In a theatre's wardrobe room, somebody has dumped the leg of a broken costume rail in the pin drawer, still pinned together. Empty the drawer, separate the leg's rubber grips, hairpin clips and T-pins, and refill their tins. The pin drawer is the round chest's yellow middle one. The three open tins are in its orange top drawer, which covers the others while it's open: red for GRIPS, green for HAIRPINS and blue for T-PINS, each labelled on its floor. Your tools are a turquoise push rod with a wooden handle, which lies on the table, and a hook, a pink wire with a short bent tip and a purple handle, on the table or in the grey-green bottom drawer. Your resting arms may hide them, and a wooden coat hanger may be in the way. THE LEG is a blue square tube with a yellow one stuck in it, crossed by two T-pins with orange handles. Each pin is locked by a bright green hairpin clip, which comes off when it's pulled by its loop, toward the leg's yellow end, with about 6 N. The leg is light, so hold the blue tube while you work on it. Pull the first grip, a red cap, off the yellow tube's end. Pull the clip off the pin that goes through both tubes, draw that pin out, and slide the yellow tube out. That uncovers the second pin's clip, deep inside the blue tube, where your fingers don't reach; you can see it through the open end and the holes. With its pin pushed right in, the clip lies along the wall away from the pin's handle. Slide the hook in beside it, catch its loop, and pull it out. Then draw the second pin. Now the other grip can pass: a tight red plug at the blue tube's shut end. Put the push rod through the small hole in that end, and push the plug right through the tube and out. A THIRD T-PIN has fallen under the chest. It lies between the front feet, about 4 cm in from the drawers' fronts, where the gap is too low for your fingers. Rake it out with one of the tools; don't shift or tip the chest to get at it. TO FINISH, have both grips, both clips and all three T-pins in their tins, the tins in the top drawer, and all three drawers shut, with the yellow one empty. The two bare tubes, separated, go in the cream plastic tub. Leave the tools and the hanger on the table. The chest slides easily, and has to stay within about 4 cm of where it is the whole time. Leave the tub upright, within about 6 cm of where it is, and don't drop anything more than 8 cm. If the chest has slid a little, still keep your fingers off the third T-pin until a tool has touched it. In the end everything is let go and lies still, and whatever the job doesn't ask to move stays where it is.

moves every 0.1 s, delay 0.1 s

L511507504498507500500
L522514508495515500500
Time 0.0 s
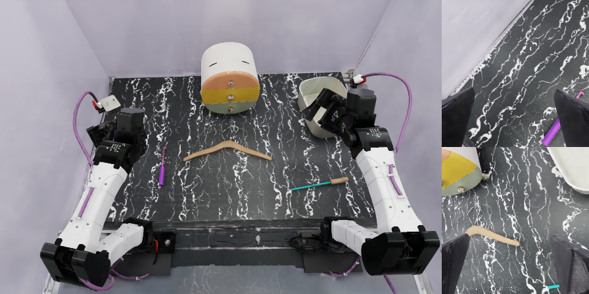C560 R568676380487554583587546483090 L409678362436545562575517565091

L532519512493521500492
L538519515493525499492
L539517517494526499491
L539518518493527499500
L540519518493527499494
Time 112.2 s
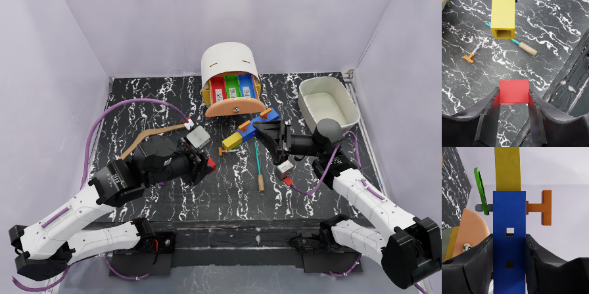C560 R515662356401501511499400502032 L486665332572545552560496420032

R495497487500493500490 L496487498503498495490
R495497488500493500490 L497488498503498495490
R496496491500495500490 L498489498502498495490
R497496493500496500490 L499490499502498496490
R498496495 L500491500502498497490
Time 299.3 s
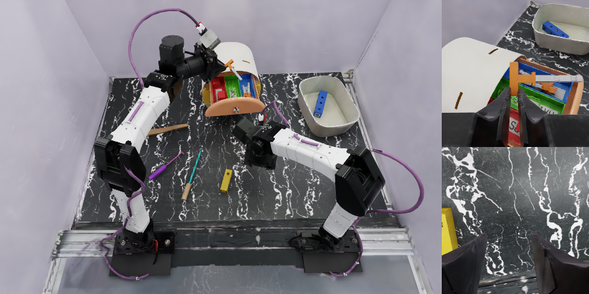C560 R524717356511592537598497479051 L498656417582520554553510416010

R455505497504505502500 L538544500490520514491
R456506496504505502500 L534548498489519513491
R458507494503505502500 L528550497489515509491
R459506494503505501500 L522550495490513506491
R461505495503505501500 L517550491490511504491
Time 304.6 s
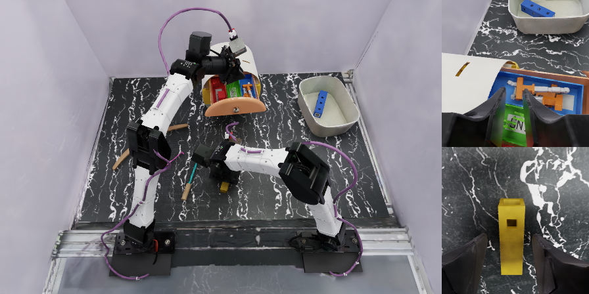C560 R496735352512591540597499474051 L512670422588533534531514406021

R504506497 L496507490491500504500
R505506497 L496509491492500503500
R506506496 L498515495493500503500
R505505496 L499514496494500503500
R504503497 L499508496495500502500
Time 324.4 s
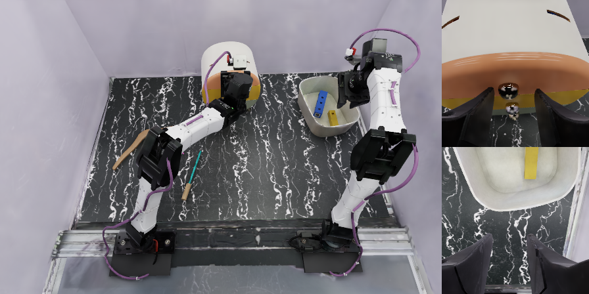C560 R599689400500591541600500499039 L503687427496524597600503504047

L499499501
L499499501
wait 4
L502499485
L503499472
L504499465
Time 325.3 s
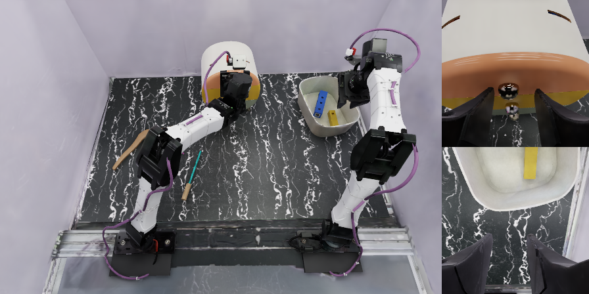C560 R599689400500591541600500499039 L503688427496524597600503504047

L505491458
L507476459503500497500
L510471460504500496500
L508474464504500496500
L505481469503499497500
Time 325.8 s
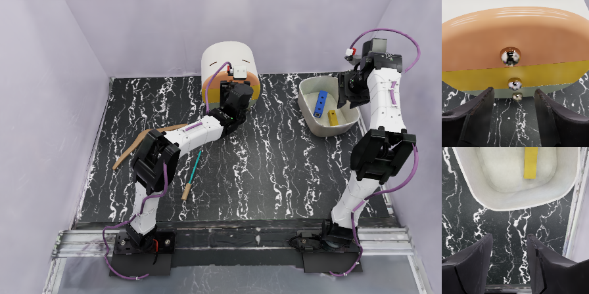C560 R599689400500591541600500499039 L503691418495525597600505503047

L503488472
L503489474
L503488474
L504485473
L504484473502500497500
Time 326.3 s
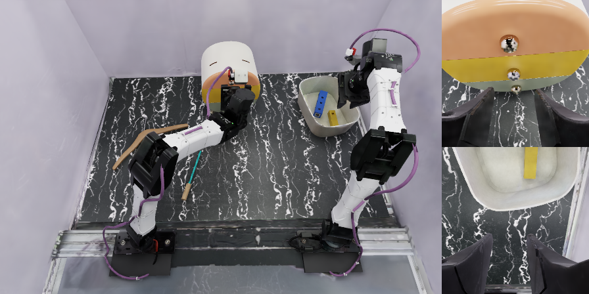C560 R599689400500591541600500499039 L503691414495525597600505504047

L504484476502500497500
L503485479
L502486482
L502487483
L502488483
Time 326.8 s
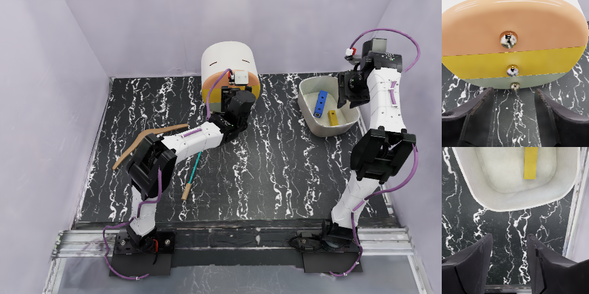C560 R599689400500591541600500499039 L504690412495524597600504504047

L502487483
L502488485
L501491490
L499500495
L498508499498499502500
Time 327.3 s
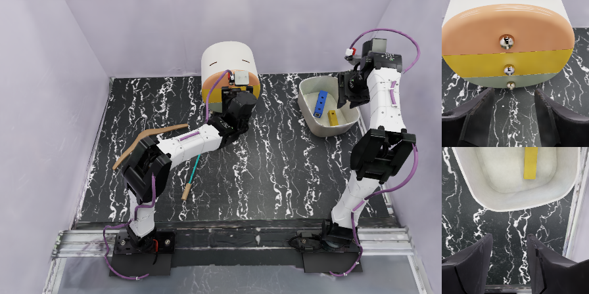C560 R599689400500591541600500499039 L505684408496521598600500504047

L498511500497499503500
L500509500497500503500
L501507501
L501505502
L502503502
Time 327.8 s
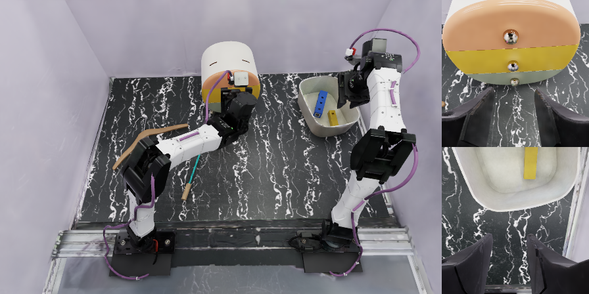C560 R599689400500591541600500499039 L504686407495523597600503505047

L503502503
L503501503
L502501503
L503501502
L502499501
L502498501
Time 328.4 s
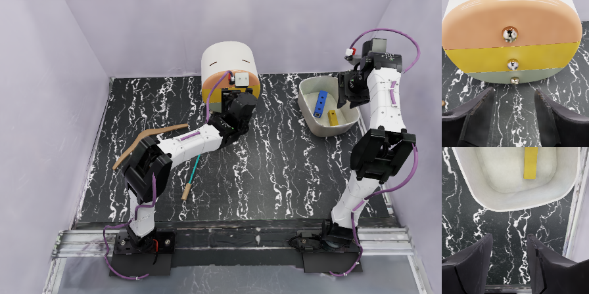C560 R599689400500591541600500499039 L504687408495524597600503505047

L501497501
L501498501
hold
hold
hold
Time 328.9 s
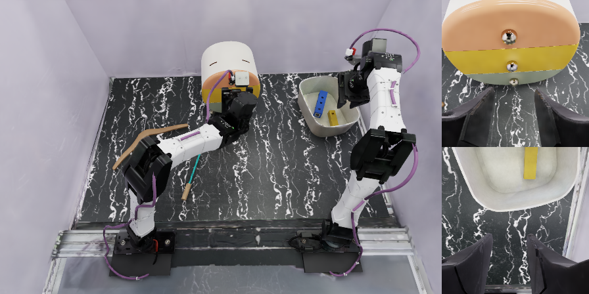C560 R599689400500591541600500499039 L504686408495524597600503505047

hold
hold
hold
hold
hold
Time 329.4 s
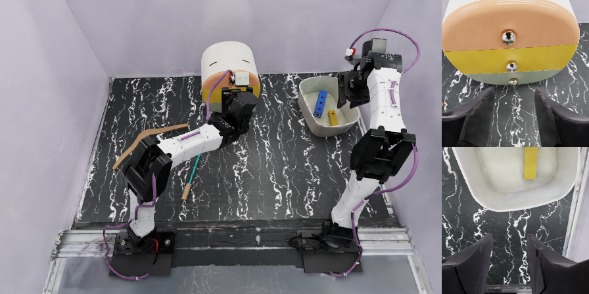C560 R599689400500591541600500499039 L504686408495524597600503505047

hold
hold
hold
hold
hold
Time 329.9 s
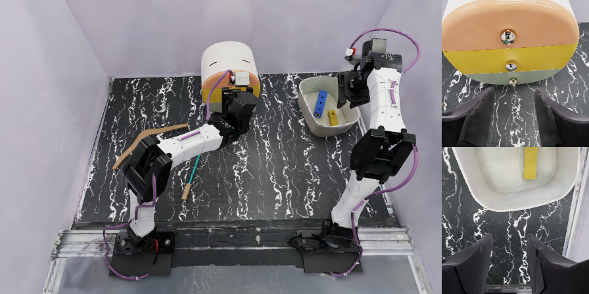C560 R599689400500591541600500499039 L504686408495524597600503504047

done
